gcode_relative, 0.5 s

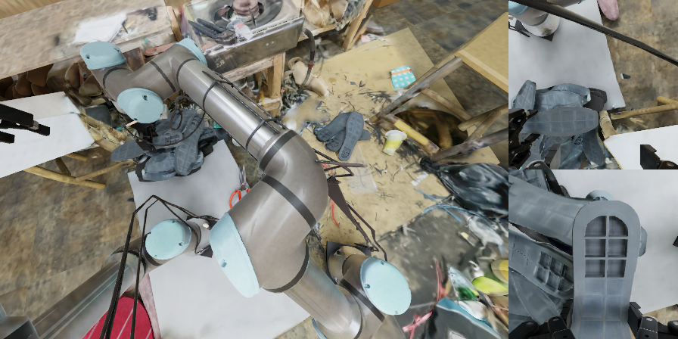R 307 476 291, -20 23 -95, -93 -36 11, 64. L 190 608 504, 16 6 -98, -34 94 0, 88. Camera 73 -4 802, 33 15 -93, 18 -98 -9

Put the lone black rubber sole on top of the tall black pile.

T1 G91 G1 X2.0 Y1.8 Z-2.6 A-0.1 B0.0 C-0.2 S22.9
